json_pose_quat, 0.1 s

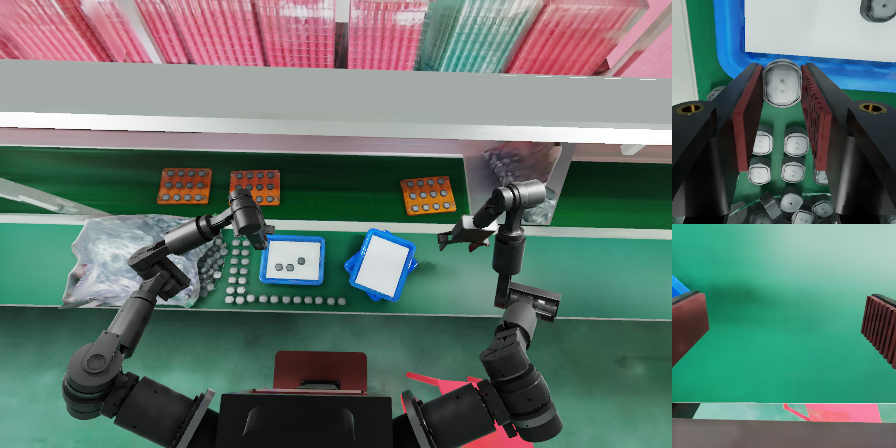R 440 -441 138, -1 0 -100, -2 -100 0, 86. L 468 192 70, 1 0 -100, -100 -5 -1, 22. Camera 47 -41 1286, 38 -1 -93, 2 -100 2
{"right": {"position": [0.440, -0.441, 0.138], "rotation": [0.001, 1.000, -0.010, -0.004], "gripper": 0.086}, "left": {"position": [0.468, 0.192, 0.070], "rotation": [0.002, -0.724, 0.690, -0.004], "gripper": 0.022}}

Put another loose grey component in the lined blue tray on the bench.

{"left": {"position": [0.458, 0.135, 0.066], "rotation": [-0.001, -0.720, 0.694, -0.003], "gripper": 0.015}}
